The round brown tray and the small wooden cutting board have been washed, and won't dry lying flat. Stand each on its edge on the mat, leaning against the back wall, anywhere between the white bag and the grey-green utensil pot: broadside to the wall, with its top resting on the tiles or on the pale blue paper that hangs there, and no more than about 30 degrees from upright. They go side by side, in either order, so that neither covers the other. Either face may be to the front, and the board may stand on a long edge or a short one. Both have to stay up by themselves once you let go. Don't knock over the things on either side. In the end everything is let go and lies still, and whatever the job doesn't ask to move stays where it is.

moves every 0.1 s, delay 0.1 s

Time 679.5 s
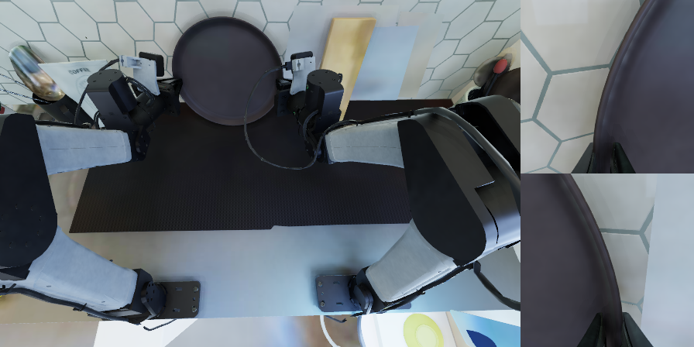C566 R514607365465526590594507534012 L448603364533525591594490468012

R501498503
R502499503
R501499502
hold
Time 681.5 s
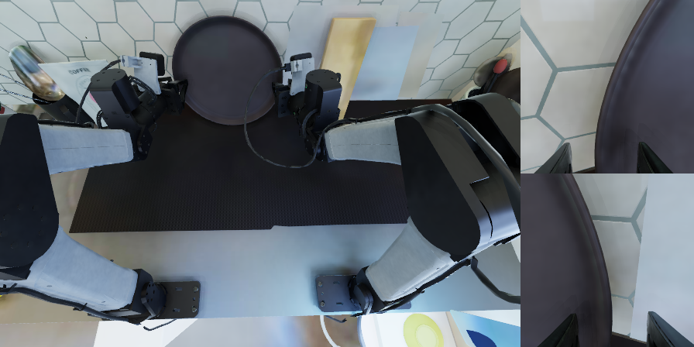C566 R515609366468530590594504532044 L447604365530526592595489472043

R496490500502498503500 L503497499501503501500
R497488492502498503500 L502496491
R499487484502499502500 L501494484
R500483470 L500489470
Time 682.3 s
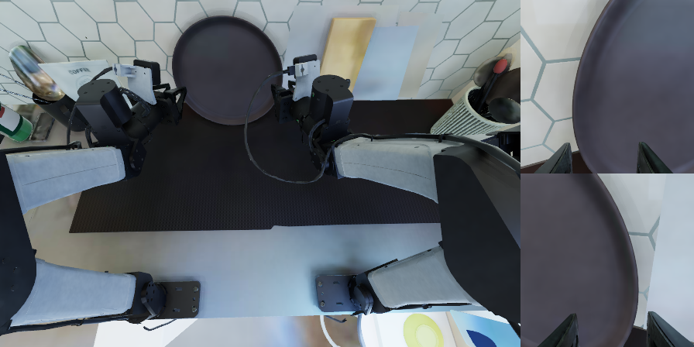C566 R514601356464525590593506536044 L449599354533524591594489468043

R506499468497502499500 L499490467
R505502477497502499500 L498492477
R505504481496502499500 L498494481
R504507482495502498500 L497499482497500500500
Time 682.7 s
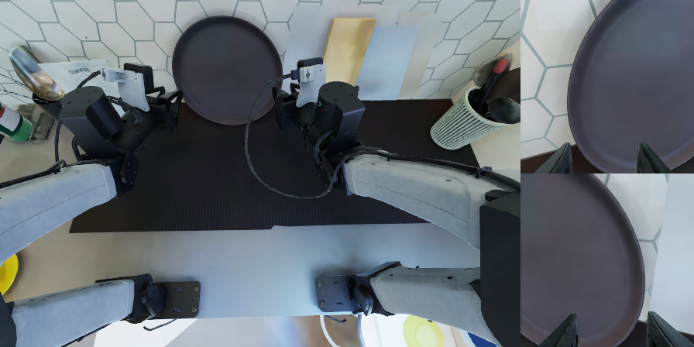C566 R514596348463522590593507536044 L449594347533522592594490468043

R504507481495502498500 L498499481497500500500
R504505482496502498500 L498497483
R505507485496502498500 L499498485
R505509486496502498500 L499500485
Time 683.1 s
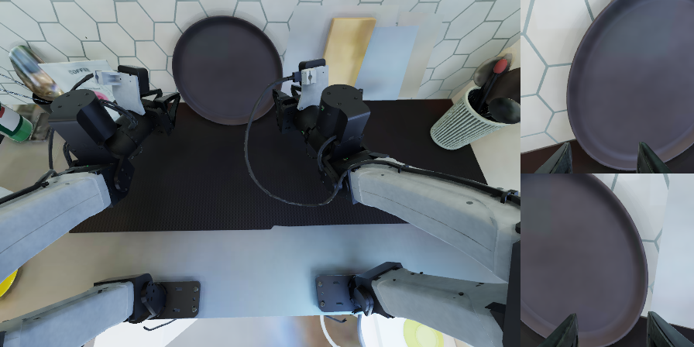C566 R514594344463523590593507536044 L449592343534522591594489468043

R505510487496502498500 L498501486
R504509487496502498500 L498500486
R504509488496502498500 L498500488
R504509490496502498500 L498502490
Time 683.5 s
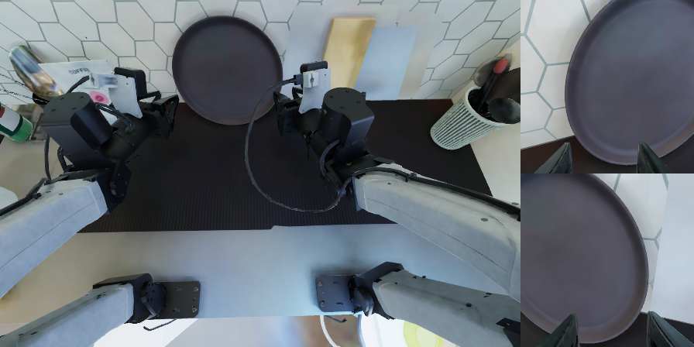C566 R514593341463523590593507536044 L449591340534523591594489468043

R504512492496502497500 L498503492
R504513494496502497500 L498505493
R504513494496502497500 L498504494
R504512495496502498500 L498503494
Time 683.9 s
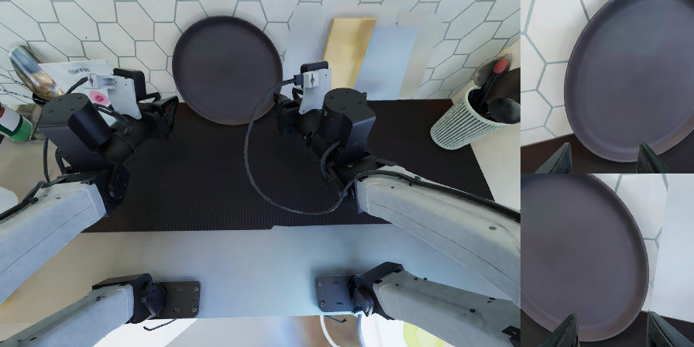C566 R514592341464523590593507536044 L449591339534523591594489468043

R504512495497502498500 L498502495
R503510496497501498500 L498501496
R502506497 L498501498
R501501499 L499502499
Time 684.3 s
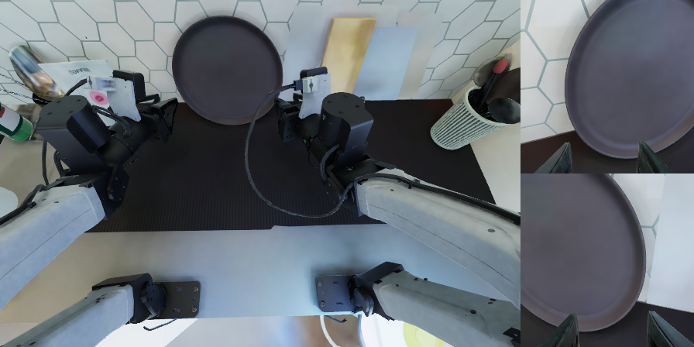C566 R515595339465527590594507534044 L449591338534524591594489468043

hold
hold
hold
hold
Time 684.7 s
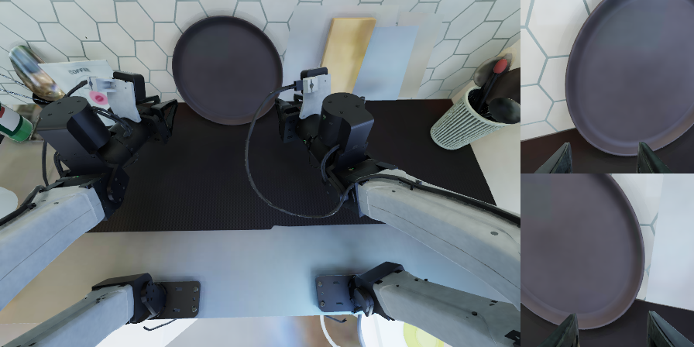C566 R515595339465527590594506534044 L449592338533525591594489468043

hold
hold
hold
hold
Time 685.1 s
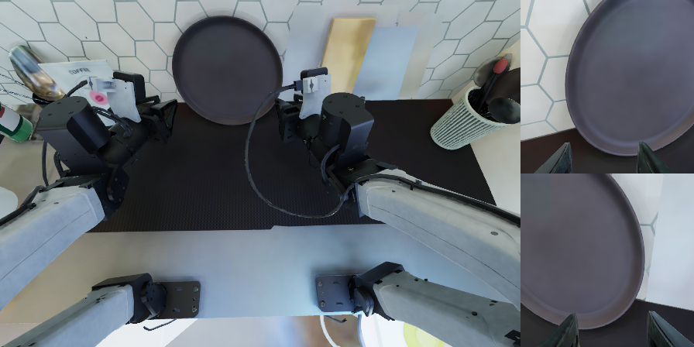C566 R515595339465527590594506534044 L449592338533525591594489468043

hold
hold
hold
hold
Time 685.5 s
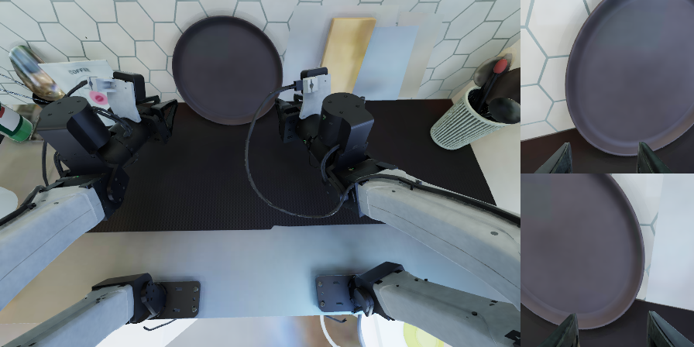C566 R515595339465527590594506534044 L449592338533525591594489468043

hold
hold
hold
hold
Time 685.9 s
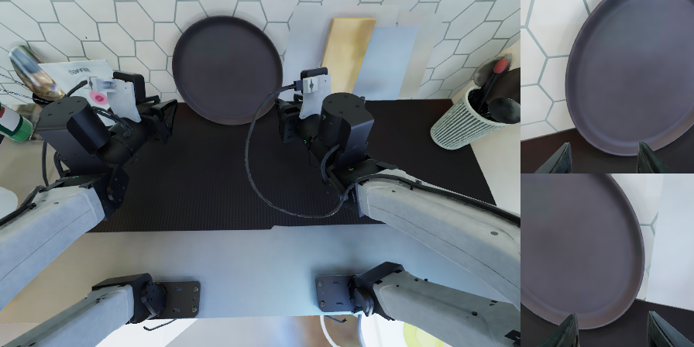C566 R515595339465527590594506534044 L449592338533525591594489468043

done
